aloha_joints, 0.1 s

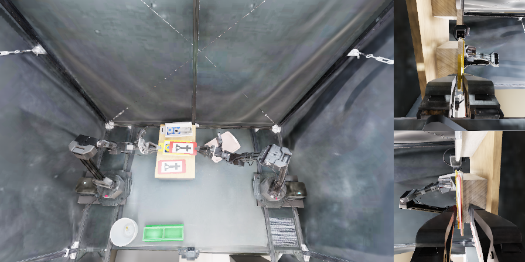R joints -32 19 45 -20 -66 99, 208 -18 139, 26 96 -1, -2 -1 -100, 13. L joints 77 13 60 -102 84 72, 208 198 142, -1 -100 -2, 2 -2 100, 5. Camera -164 1 1135, 44 -2 -90, 1 -100 3
[1.352, 0.228, 1.043, -1.778, 1.460, 1.260, 0.07, -0.563, 0.336, 0.792, -0.345, -1.157, 1.727, 0.21]

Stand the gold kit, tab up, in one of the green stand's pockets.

[1.352, 0.227, 1.043, -1.778, 1.460, 1.260, 0.00, -0.577, 0.311, 0.831, -0.357, -1.170, 1.729, 0.23]
